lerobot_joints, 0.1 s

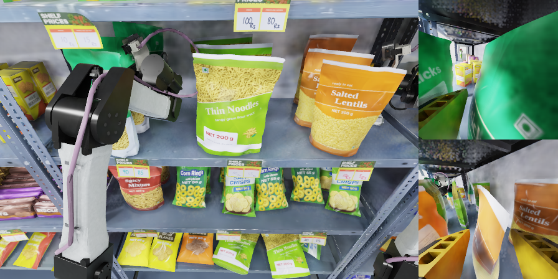R joints -28 114 84 30 -84 -1, 486 -350 183, 56 83 0, 83 -56 0, 65. L joints -15 118 78 85 -79 37, 471 320 214, 39 91 13, 91 -40 13, 75. Camera -137 47 427, 79 3 -62, 2 -100 -1
{"right_j1.pos": -27.7, "right_j2.pos": 114.3, "right_j3.pos": 84.0, "right_j4.pos": 29.9, "right_j5.pos": -83.6, "right_j6.pos": -0.5, "right_grip.pos": 69, "left_j1.pos": -15.4, "left_j2.pos": 117.9, "left_j3.pos": 78.4, "left_j4.pos": 84.7, "left_j5.pos": -79.3, "left_j6.pos": 37.1, "left_grip.pos": 79}

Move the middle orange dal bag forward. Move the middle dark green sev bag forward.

{"right_j1.pos": -27.5, "right_j2.pos": 114.7, "right_j3.pos": 84.6, "right_j4.pos": 29.5, "right_j5.pos": -84.0, "right_j6.pos": -0.5, "right_grip.pos": 70, "left_j1.pos": -15.4, "left_j2.pos": 117.9, "left_j3.pos": 78.4, "left_j4.pos": 84.6, "left_j5.pos": -79.3, "left_j6.pos": 37.2, "left_grip.pos": 80}
